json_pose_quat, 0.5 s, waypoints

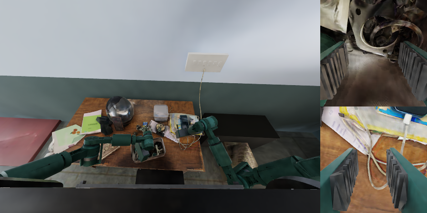R 372 -174 158, 26 6 -96, 21 -98 0, 28. L 253 169 44, -18 32 -93, -89 -46 2, 51. Base. Camera 61 -1 904, 61 0 -79, 0 -100 0
{"right": {"position": [0.372, -0.174, 0.158], "rotation": [0.014, -0.985, -0.106, -0.133], "gripper": 0.028}, "left": {"position": [0.253, 0.169, 0.044], "rotation": [0.091, -0.838, 0.512, 0.165], "gripper": 0.051}, "base": [0.000, 0.000, 0.000]}

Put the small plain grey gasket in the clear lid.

{"right": {"rotation": [0.015, -0.985, -0.105, -0.136], "gripper": 0.027}, "left": {"position": [0.251, 0.167, 0.043], "rotation": [0.090, -0.837, 0.513, 0.164]}}
